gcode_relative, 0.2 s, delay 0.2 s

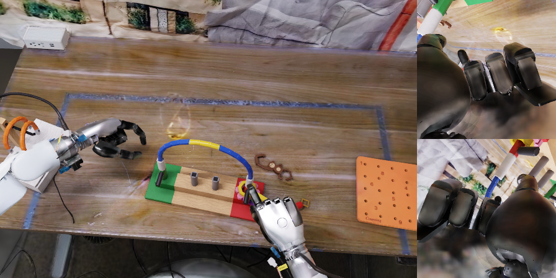R 392 -112 165, 70 39 -60, -59 -17 -79, 44, tips -4 -135 245, -3 -191 246, 9 -146 145, 33 -145 138, 48 -147 128. L 519 189 154, -14 -78 -61, 99 -13 -6, 26, tips -36 151 231, -36 185 230, -13 155 133, 7 158 128, 24 168 121. Camera -8 -32 1105, 51 4 -86, 8 -100 0

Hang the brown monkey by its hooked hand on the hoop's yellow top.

T1 G91 G1 X15.3 Y-14.8 Z-3.9 A1.6 B3.4 C-3.1 S48.0
T2 G91 G1 X0.0 Y0.0 Z0.0 A0.0 B0.0 C0.0 S28.8
